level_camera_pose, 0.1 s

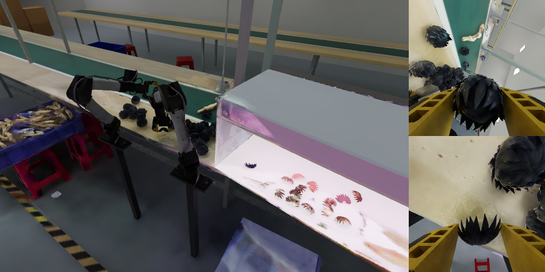R -249 789 1111, 0 99 15, 100 -1 3, 66. L -288 608 1273, 90 33 30, 14 -85 51, 62. Camera 825, 0 60 80, 100 0 0
R438697528500599515600499503066 L428652568590533530514415551062

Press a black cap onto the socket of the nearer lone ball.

R438691528494598521600507498060 L428652568590533530514415551051
